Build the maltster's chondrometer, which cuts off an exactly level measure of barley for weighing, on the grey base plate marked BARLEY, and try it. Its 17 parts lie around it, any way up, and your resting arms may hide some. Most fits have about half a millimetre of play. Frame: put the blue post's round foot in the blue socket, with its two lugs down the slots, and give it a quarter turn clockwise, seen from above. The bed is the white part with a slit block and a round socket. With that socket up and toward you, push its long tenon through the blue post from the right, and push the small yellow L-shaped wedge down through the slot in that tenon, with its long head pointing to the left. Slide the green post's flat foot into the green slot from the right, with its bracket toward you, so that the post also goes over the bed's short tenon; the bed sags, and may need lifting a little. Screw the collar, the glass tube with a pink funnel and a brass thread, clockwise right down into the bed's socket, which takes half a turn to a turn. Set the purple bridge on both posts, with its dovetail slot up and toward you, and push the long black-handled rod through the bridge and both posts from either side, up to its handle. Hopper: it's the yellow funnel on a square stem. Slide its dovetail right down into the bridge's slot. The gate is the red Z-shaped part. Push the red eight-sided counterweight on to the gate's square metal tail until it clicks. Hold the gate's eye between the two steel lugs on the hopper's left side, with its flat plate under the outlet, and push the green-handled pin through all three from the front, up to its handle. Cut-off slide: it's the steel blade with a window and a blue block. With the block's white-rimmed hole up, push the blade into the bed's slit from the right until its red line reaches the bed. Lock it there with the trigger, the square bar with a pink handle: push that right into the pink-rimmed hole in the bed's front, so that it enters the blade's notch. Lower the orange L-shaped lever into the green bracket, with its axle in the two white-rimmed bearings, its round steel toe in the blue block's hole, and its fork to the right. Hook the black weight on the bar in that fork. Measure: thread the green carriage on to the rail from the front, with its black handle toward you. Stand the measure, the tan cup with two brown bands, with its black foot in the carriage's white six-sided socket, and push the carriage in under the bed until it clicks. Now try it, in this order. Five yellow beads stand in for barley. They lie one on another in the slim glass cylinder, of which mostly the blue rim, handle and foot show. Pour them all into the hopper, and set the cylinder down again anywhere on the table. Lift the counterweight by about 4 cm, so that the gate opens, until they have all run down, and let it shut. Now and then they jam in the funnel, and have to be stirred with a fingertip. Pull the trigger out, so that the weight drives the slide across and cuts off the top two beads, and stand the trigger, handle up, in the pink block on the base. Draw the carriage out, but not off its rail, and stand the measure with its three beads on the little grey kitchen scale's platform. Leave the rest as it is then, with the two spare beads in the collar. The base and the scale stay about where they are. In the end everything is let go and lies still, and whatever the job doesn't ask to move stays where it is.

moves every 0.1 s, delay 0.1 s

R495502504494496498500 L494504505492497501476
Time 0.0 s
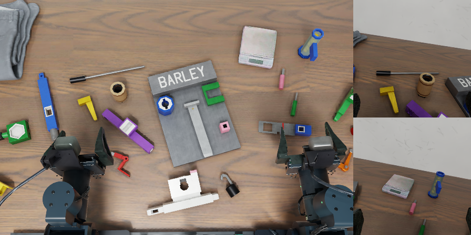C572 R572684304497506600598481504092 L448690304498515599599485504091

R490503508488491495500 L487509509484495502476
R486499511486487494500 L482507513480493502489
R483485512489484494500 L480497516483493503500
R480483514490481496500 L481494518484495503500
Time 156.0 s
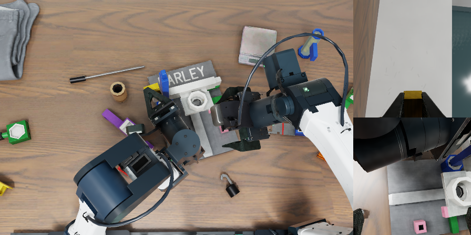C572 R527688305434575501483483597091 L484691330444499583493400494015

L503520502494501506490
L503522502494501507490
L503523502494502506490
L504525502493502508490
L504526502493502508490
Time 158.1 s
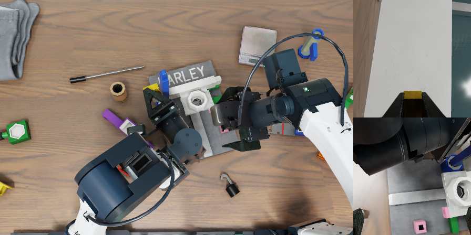C572 R527688305434575501483483597091 L484692329442500581491401493015

L506534504489505513490
L506534504489505513490
L506535504490505513490
L500500500500500500490
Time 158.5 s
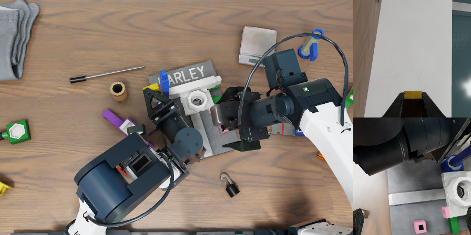C572 R527688305434575501483483597091 L484692329442500581491401493015

hold
hold
L500503500
L500503500
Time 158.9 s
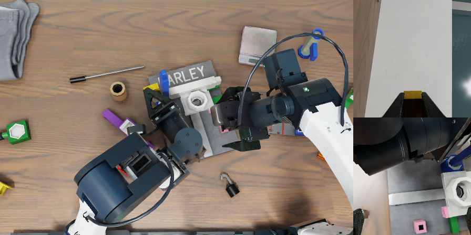C572 R527688305434575501483483597091 L484691330442500582492400494015

L500505500
L501507500
L501508501498501502490
L501510501498501503490
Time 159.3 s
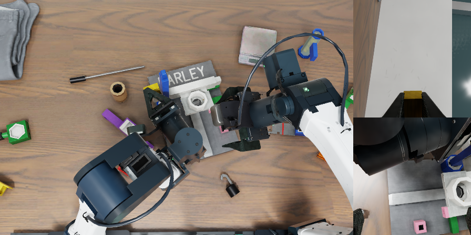C572 R527688305434575501483483597091 L484691330442500582492401494015

L502512501497501503490
L502514501496501504490
L502515501496502504490
L503517501496502505490
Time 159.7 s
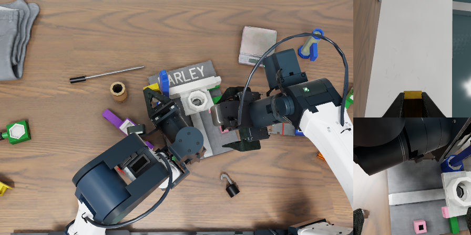C572 R527688305434575501483483597091 L484691330442500581491401494015

L503519502495502506490
L503521502494502507490
L504523502494503507490
L504524502494503508490
L504526502493503509490
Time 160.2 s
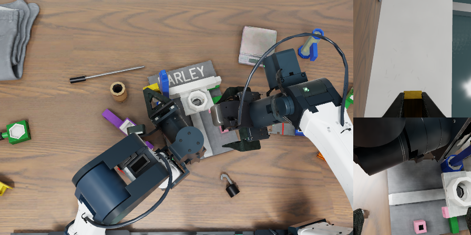C572 R527688305434575501483483597091 L484692330442500581491401493015

L505528503492503510490
L506529503491504511490
L506531503490504511490
L506533503490504512490
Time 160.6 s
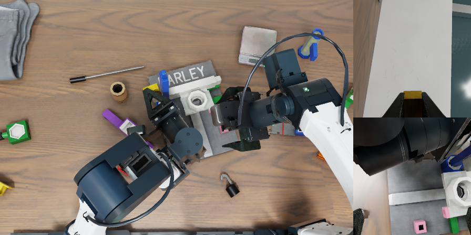C572 R527688305434575501483483597091 L484692329441500581491401493015

L506535503490505512490
L506535503490505512490
L506534504489505513490
L507534504489505513490
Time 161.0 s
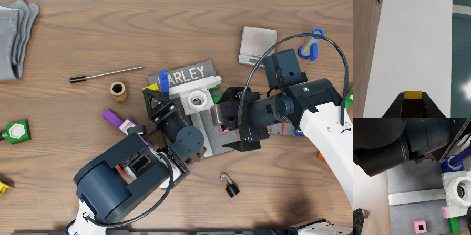C572 R527688305434575501483483597091 L484692329441500580490401493015

L507534504490505512490
L506534504490506512490
L506534504490506513490
L506534504489506513490
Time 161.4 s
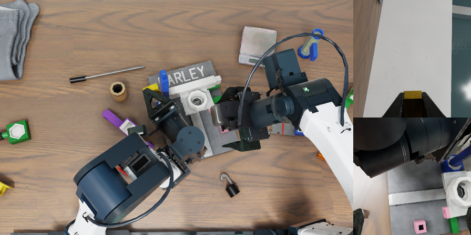C572 R527688305434575501483483597091 L484692329440500580490401492015

L507534504489506513490
L507534504489506513490
L506534504489506513490
L506534504489506513490
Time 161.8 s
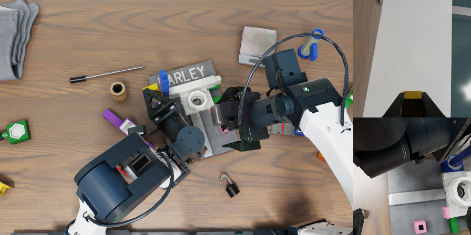C572 R527688305434575501483483597091 L484692329440500580490401493015

L507534504489506513490
L506534504489506513490
L500500500500500500490
hold
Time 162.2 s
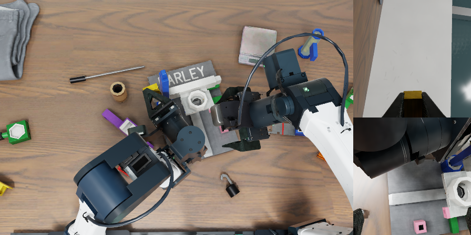C572 R527688305434575501483483597091 L484692329440500580490401493015

hold
L500503500
L500503500
L501505500
L501507501498501502490
L502508501497501503490
L502510501497502504490
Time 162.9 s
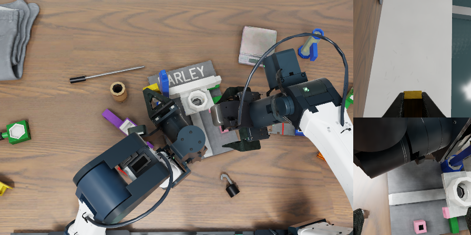C572 R527688305434575501483483597091 L484692329440500580490401493015

L502511501497502504490
L502514501496502506490
L503516502495503506490
L503518502494503507490
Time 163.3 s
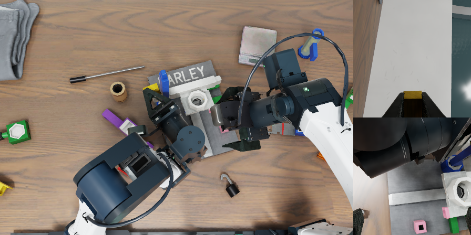C572 R527688305434575501483483597091 L484692329440500580490401493015

L504519502494503507490
L504521502494504508490
L504522503493504509490
L505525503492504510490
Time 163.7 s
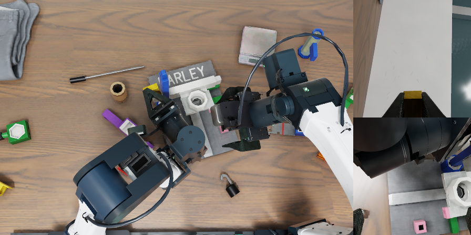C572 R527688305434575501483483597091 L484692329440500580490401493015

L505527503491505511490
L505528503491505511490
L506530503491506512490
L506532504490506512490
L507533504489506514490
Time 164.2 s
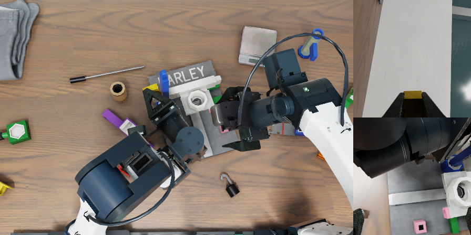C572 R527688305434575501483483597091 L484692329440500580489401492015

L507535504488507514490
L507535504488507514490
L507534504489507514490
L507535504489507514490
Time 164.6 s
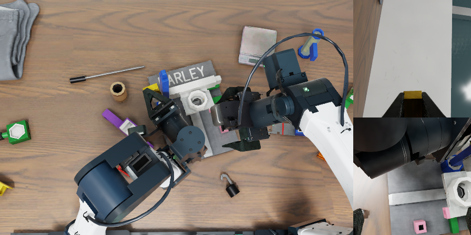C572 R527688305434575501483483597091 L484692329440500580490401492015

L507535504489507514490
L507534504488507514490
L507534504488507515490
L507534504489507514490
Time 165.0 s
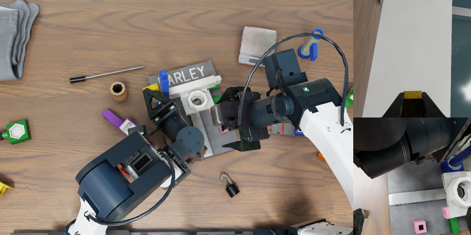C572 R527688305434575501483483597091 L484692329440500580490401492015

L507535504489507514490
L507534504488507514490
L507534504488507514490
L507534504489507514490
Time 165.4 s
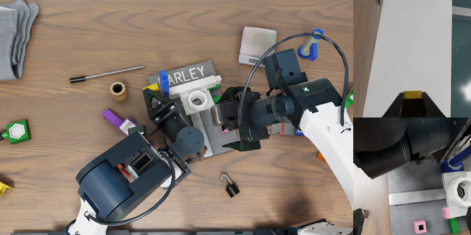C572 R527688305434575501483483597091 L484692330440500580490401493015

L506534504489507513490
L507534504489507514490
L500500500500500500490
hold
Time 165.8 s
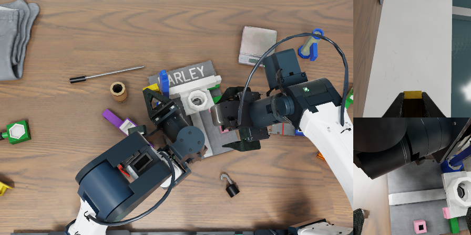C572 R527688305434575501483483597091 L484692329440500580490401492015

hold
L501502500
L501502501498501503490
L501501502496502505490
L501500503494503507490
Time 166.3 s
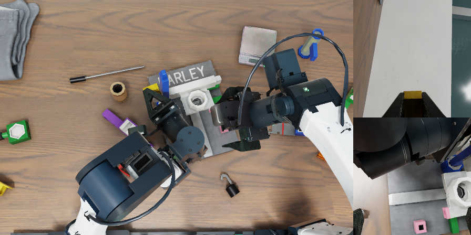C572 R527688305434575501483483597091 L484692330440500580491401493015

L501499503494504507490
L501499502496504505490
L500497501497504504490
L500498500497503504490
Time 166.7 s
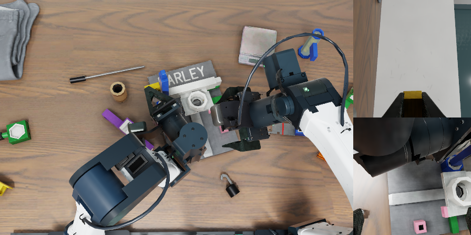C572 R527688305434575501483483597091 L485692331444501583499400500015

L500498499498502503490
L499498499
L499498499
L499498498
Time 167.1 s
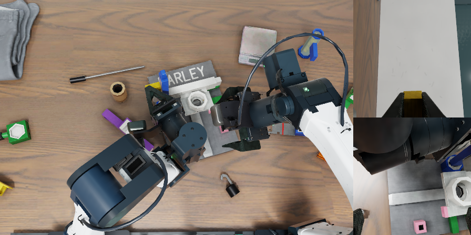C572 R527688305434575501483483597091 L485692331445501583500400502015

L499498498
L499499498
L498499498
L498499498
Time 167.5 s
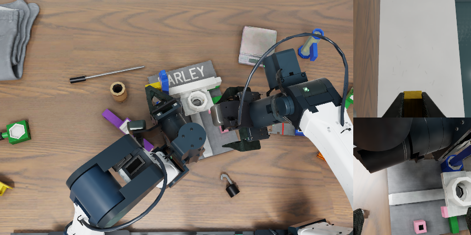C572 R527688305434575501483483597091 L485692331446501584501400502015

L498499498
L498499498
L498499498
L499499498
L500504498499499502490
L502509497497499504490
L502513497496499504490
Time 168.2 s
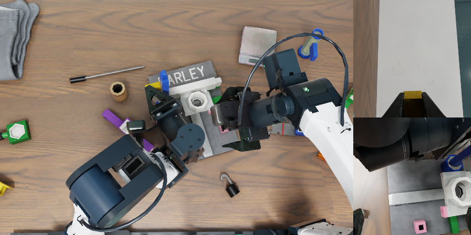C572 R527688305434575501483483597091 L485691331446501584501400501015

L502516498497499504490
L502516498498499502490
L502519498497499504490
L502521498496499505490
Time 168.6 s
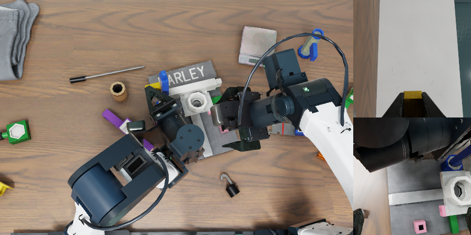C572 R527688305434575501483483597091 L485692331446501584501400501015

L502523498496499505490
L502523498495500505490
L502522498495500505490
L502522498496500504490
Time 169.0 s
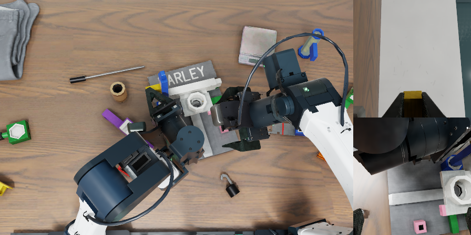C572 R527688305434575501483483597091 L485695331446501584501400502015

L502523498497500504490
L502523498496500505490
L502521498495500506490
L502518498495500506490
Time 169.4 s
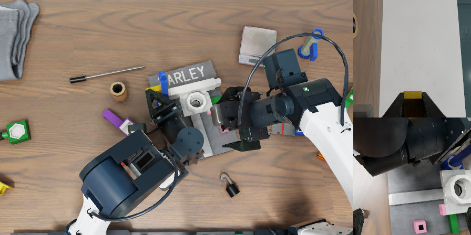C572 R527688305434575501483483597091 L485696331445501584500400501015

L502517498495500506490
L502517498495500506490
L502517498495500506490
L501513499496500504490
L501511499497500504490
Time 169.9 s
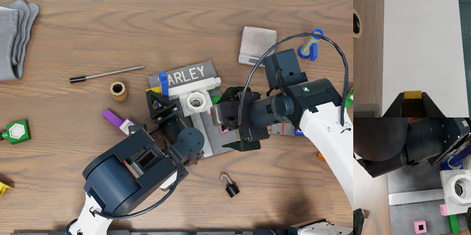C572 R527688305434575501483483597091 L485698331445501584501400502015

L500509499497500504490
L500509499496500505490
L500508500497500504490
L500508499497500504490
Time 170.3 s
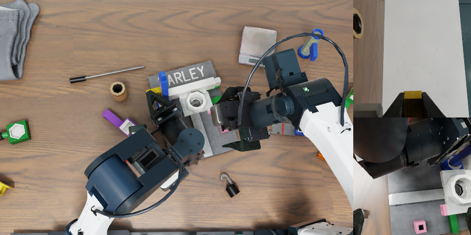C572 R527688305434575501483483597091 L485698331445501583501400501015

L500508499496500504490
L500508500496500504490
L500508499497501503490
L500508499497501503490
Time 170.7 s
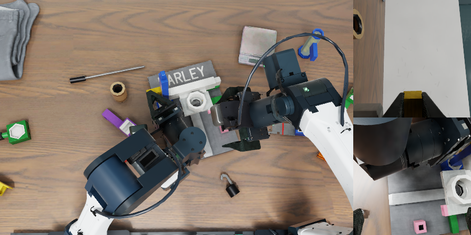C572 R527688305434575501483483597091 L485698331444501583501400502015

L500508499497501504490
L500508499497502504490
L500508500497502504490
L500508500497502504490
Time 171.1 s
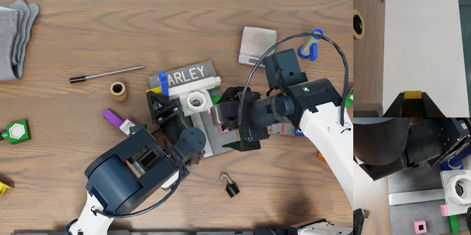C572 R527688305434575501483483597091 L485698331444501583501400501015

L500508499497501504490
L500508499497501504490
L500508499497501504490
L500508500496502504490
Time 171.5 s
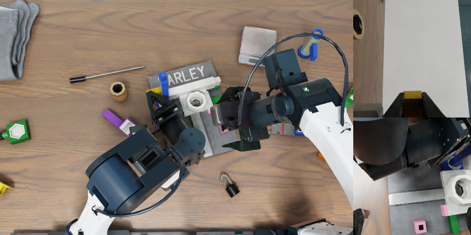C572 R527688305434575501483483597091 L485698331444501583501400501015

L500508500496502504490
L501507499497502503490
L500507499497502504490
L500507499497502504490
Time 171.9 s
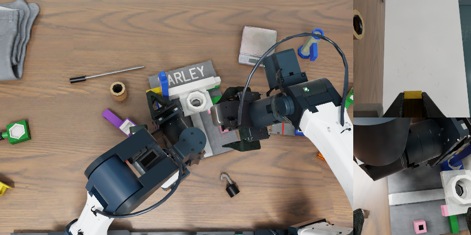C572 R527688305434575501483483597091 L485698331444501583501400502015

L500506500498501503490
L500503500499500501490
L501503500499500501522
L501503500499500501522
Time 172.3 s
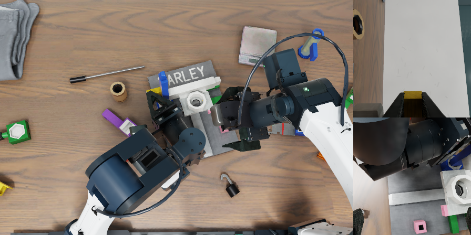C572 R527688305434575501483483597091 L485699330444501583502400502019

L501502500500501500516
L503500502
L503501502
L503501502
L505501498
L507501496
L506501494
L508501493
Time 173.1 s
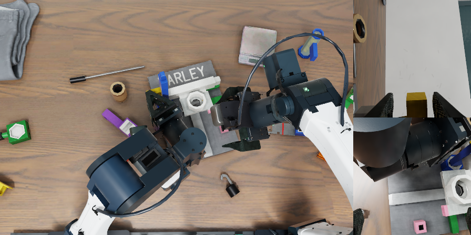C572 R527688305434575501483483597091 L485699330443501582503400503035

L509501491
L508501491
L506500493
L505497497502501497500
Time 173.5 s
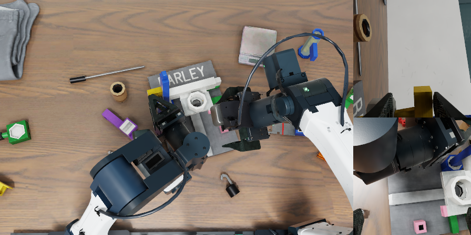C572 R527688305434575501483483597091 L486702327444501583506400506035

L504493499503500495500
L504492499504500495500
L504489499506500492500
L504488499506501492500
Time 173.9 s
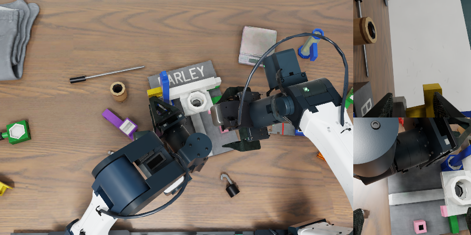C572 R527688305434575501483483597091 L486702327444501583508401507035

L503491500504501494500
L502491500504500495500
L502491501503500496500
L502492501502500497500
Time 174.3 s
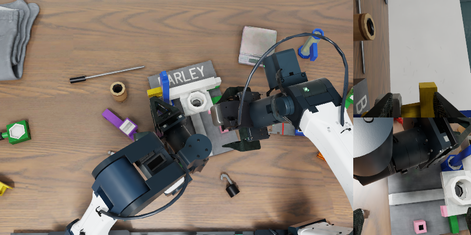C572 R527688305434575501483483597091 L487701327444501583504400504035

L502494501
L501497501
L501499501
hold
